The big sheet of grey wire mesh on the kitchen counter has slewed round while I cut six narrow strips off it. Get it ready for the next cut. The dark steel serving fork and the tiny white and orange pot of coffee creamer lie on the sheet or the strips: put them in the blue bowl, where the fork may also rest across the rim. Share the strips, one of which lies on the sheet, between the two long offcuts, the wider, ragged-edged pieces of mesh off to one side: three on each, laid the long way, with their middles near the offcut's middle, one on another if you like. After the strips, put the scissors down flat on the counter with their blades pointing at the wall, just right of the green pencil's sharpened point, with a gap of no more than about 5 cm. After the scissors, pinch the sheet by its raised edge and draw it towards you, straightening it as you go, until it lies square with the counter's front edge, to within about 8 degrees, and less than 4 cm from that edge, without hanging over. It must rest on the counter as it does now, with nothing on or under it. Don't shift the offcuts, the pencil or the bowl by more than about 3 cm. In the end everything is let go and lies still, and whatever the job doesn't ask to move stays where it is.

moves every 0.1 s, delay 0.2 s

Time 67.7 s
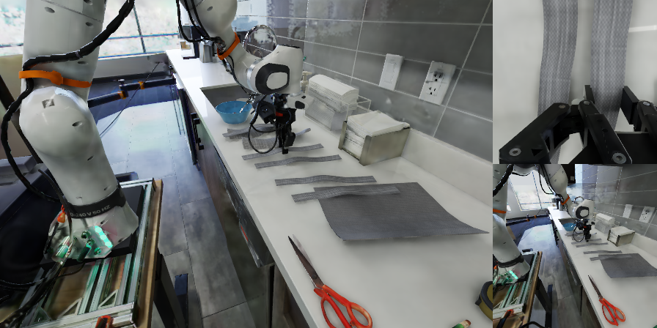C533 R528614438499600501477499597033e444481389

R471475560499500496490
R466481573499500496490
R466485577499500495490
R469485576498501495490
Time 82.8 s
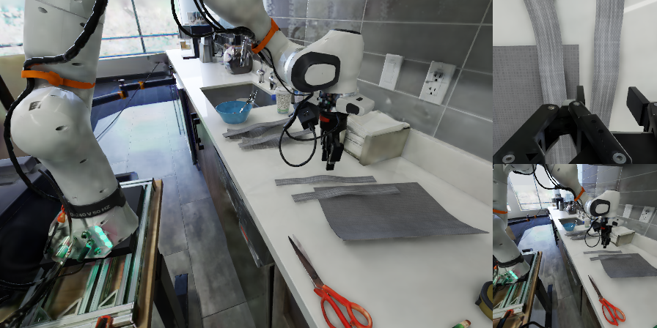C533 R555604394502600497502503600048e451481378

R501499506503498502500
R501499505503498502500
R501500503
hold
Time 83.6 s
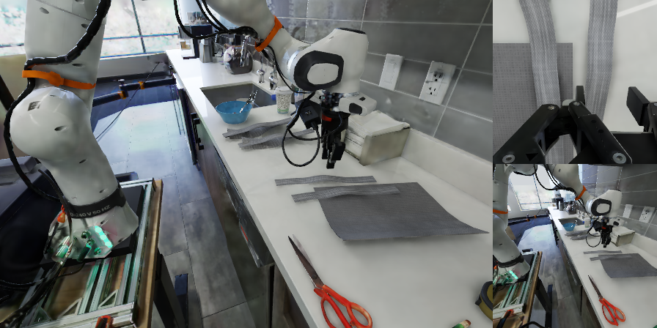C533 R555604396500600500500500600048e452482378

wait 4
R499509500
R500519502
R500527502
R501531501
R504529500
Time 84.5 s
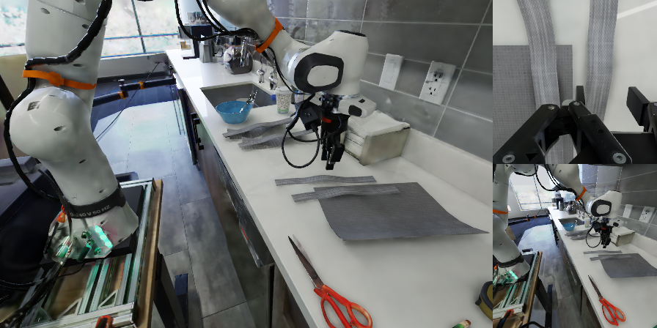C533 R555606396499600500500500600048e452483378

R505525500
R505519500500500497500
R506515500500500497500
R505511500500500497500
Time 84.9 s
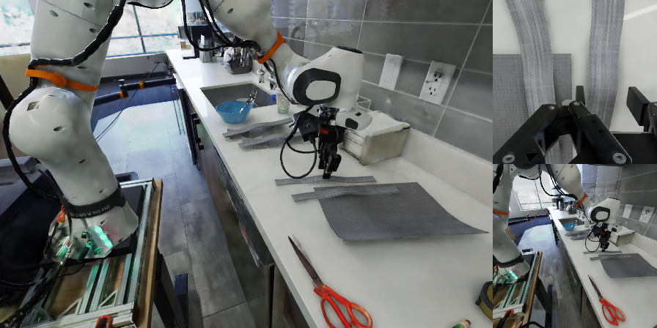C533 R554614396497600500500500600048e455486379

R505510500500500497500
R505508500500500497500
R505507500500500497500
R505505501500500497500
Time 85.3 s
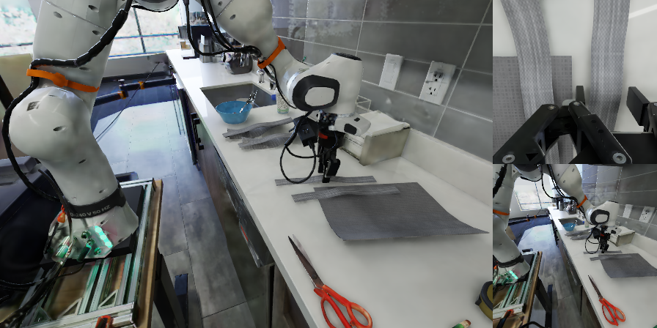C533 R554617396498600500500500600048e457487380

R505504501
R505503501
R505502500
R505502500
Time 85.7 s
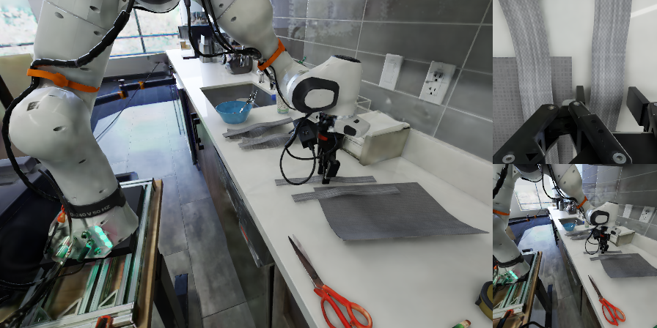C533 R554618396498600499500501600048e457488380

R504502500
R502502500
hold
hold
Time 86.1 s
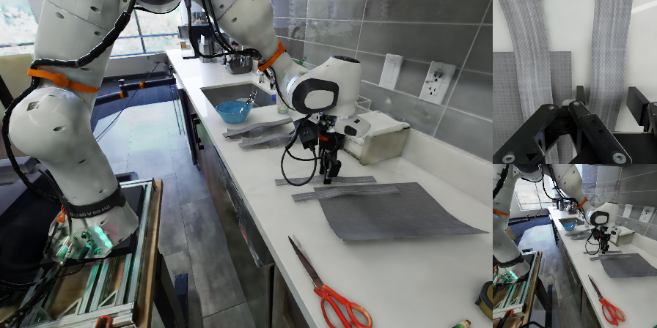C533 R555619396500600500500500600048e457488380

hold
hold
R498500500
R498500500
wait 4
R499499500500500500460
R499498500500500500460
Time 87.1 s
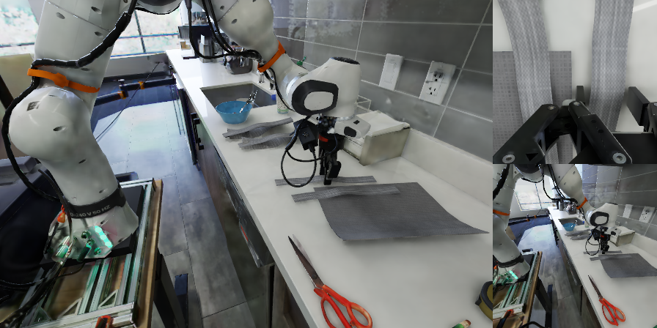C533 R555619396500600500500500600048e458488380

R499498500500500500460
R499498500500500500465
R499498500500500500467
R499498500500500500467
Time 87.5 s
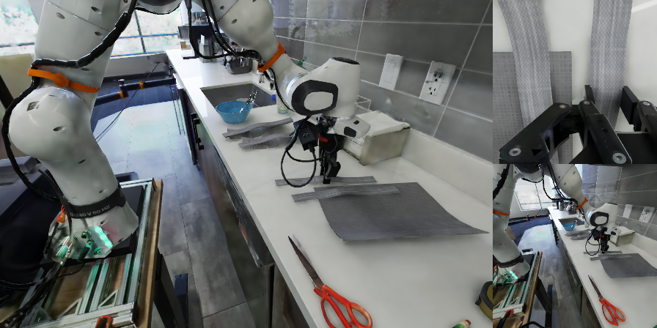C533 R555619396500600500500500600033e458488380

R499498500500500500467
hold
hold
hold
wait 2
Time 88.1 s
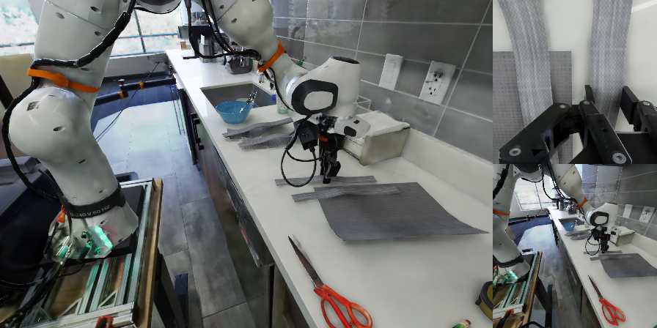C533 R555619396500600500500500600033e457488380

R500489500
R500478500
R497464505
R492454509
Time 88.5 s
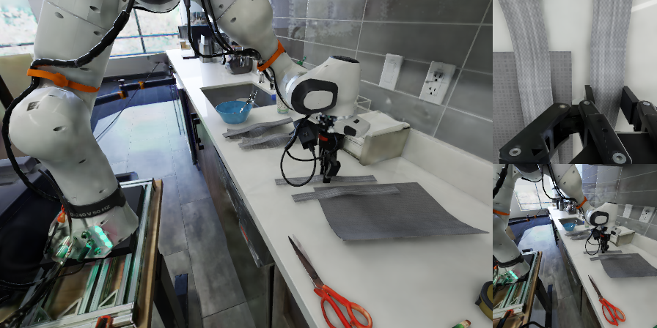C533 R556618396501600500500500600033e457487380

R483455522499498501490
R476460533498497500490
R467469548497497500490
R461476559497496500490
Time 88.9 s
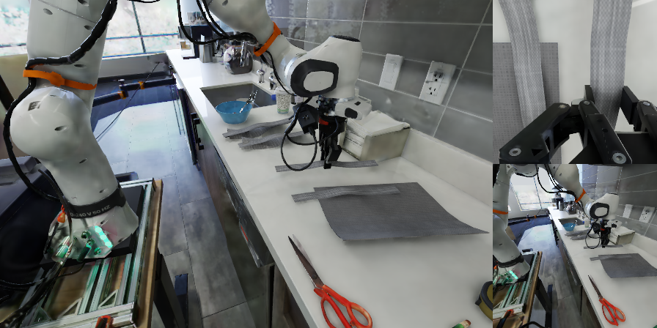C533 R555606402502600503498497600033e452483379

R457483567497496499490
R457487570497495499490
R459492570496495498490
R462496570497496497490
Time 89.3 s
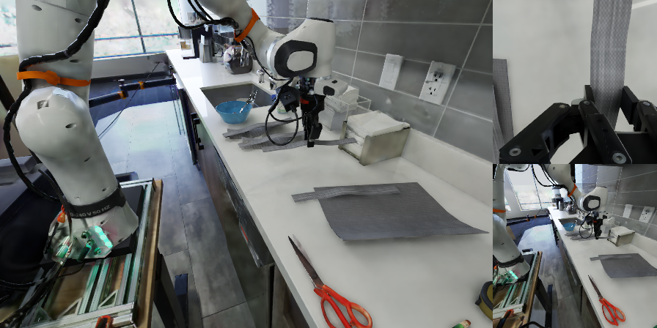C533 R544598422503600504493497600033e444478382

R467499564497496497490
R472501559497497497490
R480506548497497496490
R487510540497498496490
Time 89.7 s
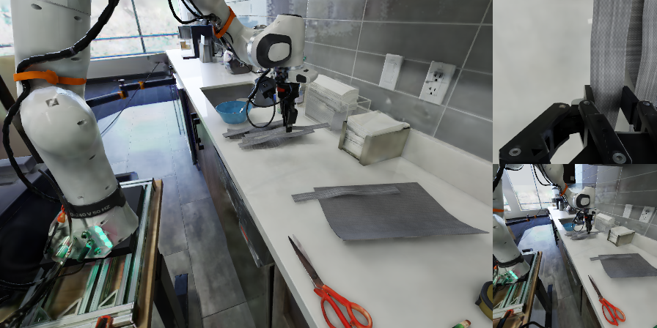C533 R530597445504600503486497599033e438476387

R495517528498499496490
R501524520498500497490
R506527511497501498490
R508527506497502498490
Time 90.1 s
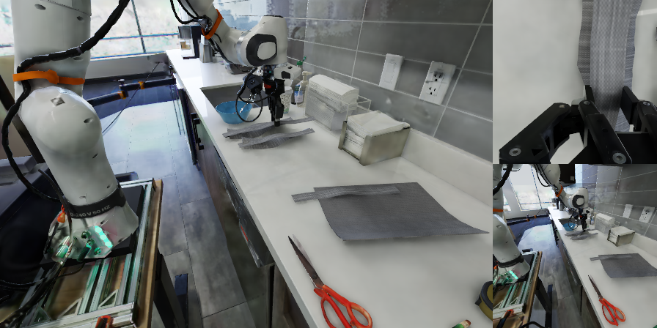C533 R522598458505600504482497598033e436477390

R509524505497502498490
R510520505498501498490
R510516505498501498490
R510514504498501498490
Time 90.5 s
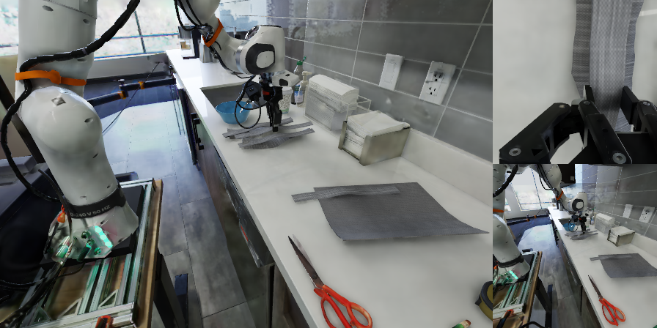C533 R521604460505600503482498598033e438479393

R510512504498501498490
R510511504498501498490
R509509504498501498490
R509508504498501498490
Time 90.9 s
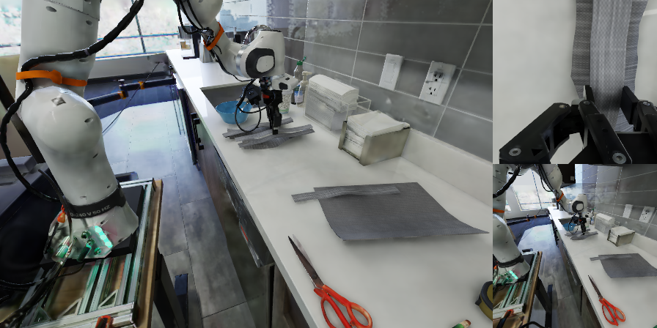C533 R521607460506600503482498598033e439480394

R509506504498501498490
R509506503498501498490
R509506503498501498490
R509505503
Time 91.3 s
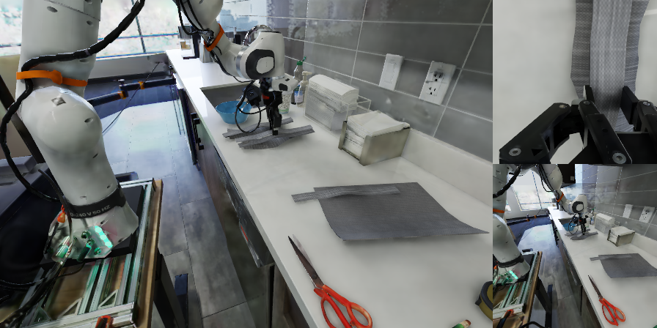C533 R521607460506600503482498598033e439481395

R507504503
R505502503
R503501501
hold
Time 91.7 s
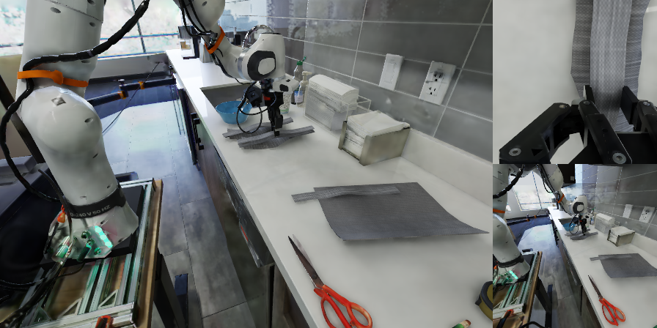C533 R523609461507600502482500598033e440482396

hold
R499498498
R499498498
R499499498
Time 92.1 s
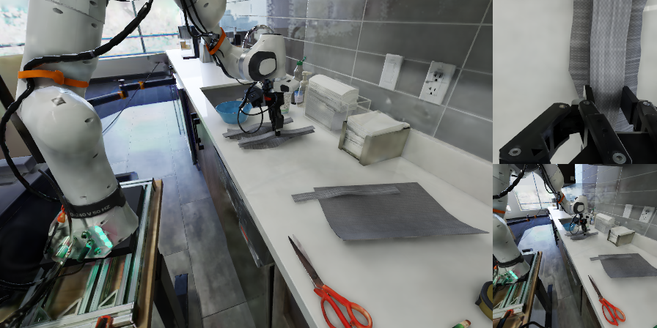C533 R524609461508600501483500598033e441483396

R499499498
R499499498
R498499498
R498499499
R498499499
R498499499500500500515
R498498499500500500515
R498499499500500500515
R498499499500500500509
R498487497
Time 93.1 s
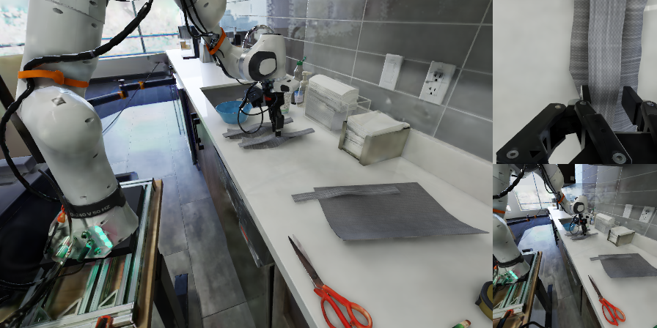C533 R524609461508600501483500598043e441482396

R498475495
R502467484
R506464475500501501500
R515474456500501502500
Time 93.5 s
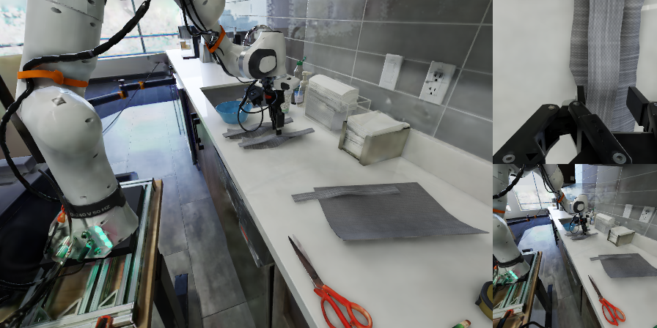C533 R524607461508600502483500598048e440482396

R523485441500501503500
R531495426500501503500
R536501418500500504500
R536502417501500504500
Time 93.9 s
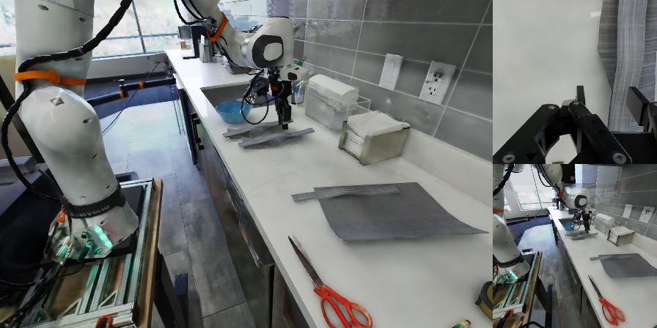C533 R531598449508600500486501599048e438478389

R536502419502500505500
R536501422503500505500
R537501424503500504500
R540504426503500504500
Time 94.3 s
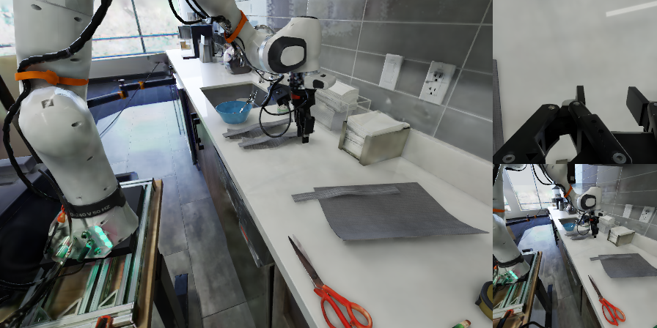C533 R543598422506600497489503599048e442477383

R544509427503500504500
R544516433503500504500
R543522439503500504500
R536523456503499503500
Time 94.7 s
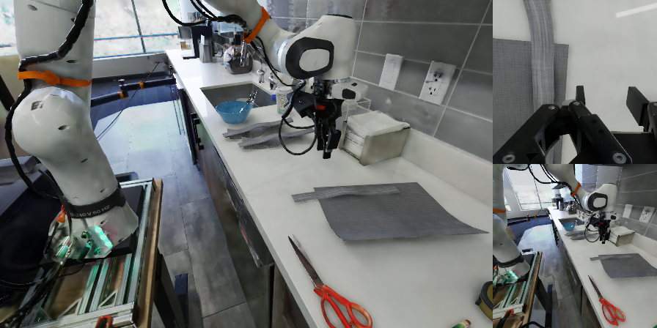C533 R553597396503600497492503600048e447478377

R530521471503499502500
R521515489503498502500
R515510500503498501500
R511506506503498501500
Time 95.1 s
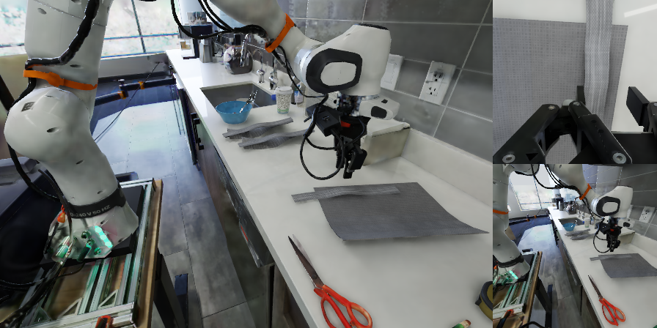C533 R562602379501600497494503600048e454483373

R509505506504498501500
R507505506504498501500
R507506505504498501500
R506506503503498501500
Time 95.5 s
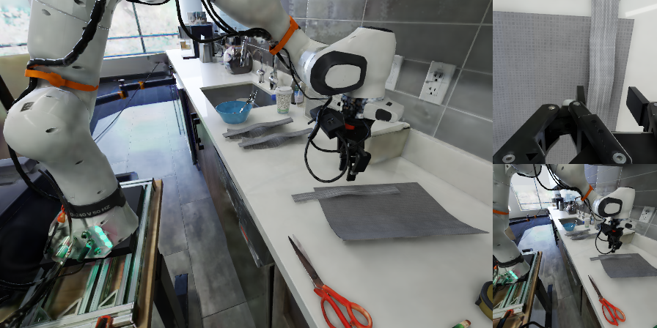C533 R563602379501600497494503600048e456484374

R505505501
R503503500
hold
hold
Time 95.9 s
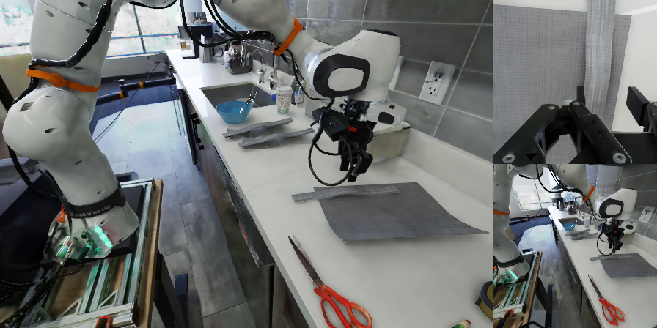C533 R565604380500600500492500600048e457486374

R499498501
R498498501
R498498501
R498499500
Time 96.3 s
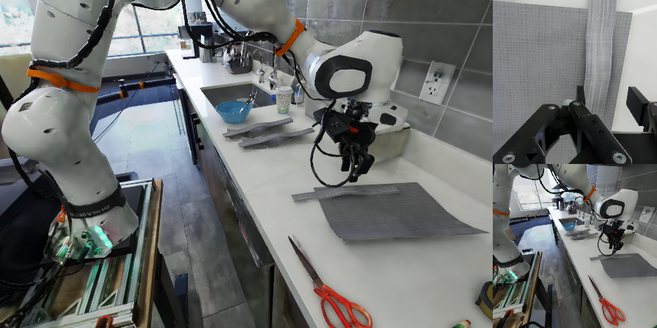C533 R565604380500600500492500600048e458487373

R498498500
R498498500
R498498500
R498498500
R498508499
R498517498
R498525498
R500531499
R503531499
R505529499
R505524499
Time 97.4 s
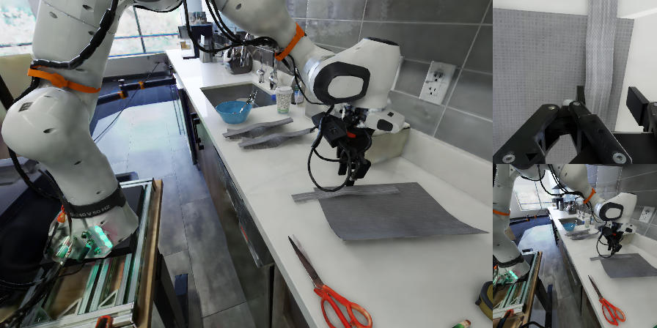C533 R564609380498600500493499600048e459488374

R506520499
R506516499500499497500
R506514499500499497500
R506513499
